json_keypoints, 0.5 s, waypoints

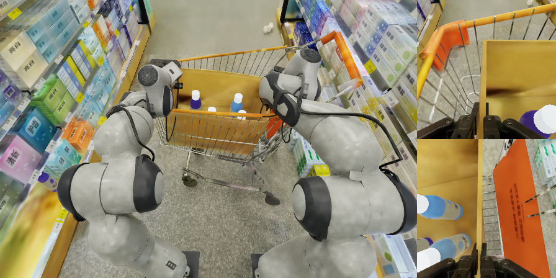R 598 -207 696, 30 15 -94, -18 -96 -21, 6. L 706 239 734, 71 -2 -71, -7 -100 -4, 8. Camera -135 3 1427, 61 6 -79, 4 -100 -4
{"right": {"points": [562.5, -224.9, 809.2, 600.2, -194.5, 698.6, 595.6, -219.3, 693.2]}, "left": {"points": [621.8, 241.5, 818.8, 705.5, 224.6, 733.3, 707.5, 252.8, 734.3]}}

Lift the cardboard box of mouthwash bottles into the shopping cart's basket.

{"right": {"points": [562.5, -227.3, 793.7, 599.1, -194.1, 683.9, 595.6, -213.1, 678.8]}, "left": {"points": [626.1, 241.3, 813.2, 710.5, 230.2, 728.0, 711.9, 250.2, 729.1]}}
